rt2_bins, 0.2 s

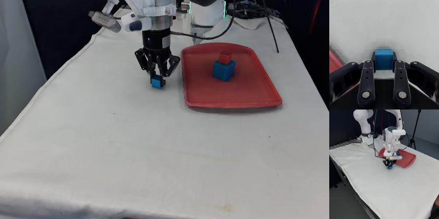R 518 -126 20, 0 0 -100, -35 -94 0, 29. Camera 1215 9 447, -79 -13 -60, -15 99 -2

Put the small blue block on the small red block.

0 128 128 141 128 127 128 255
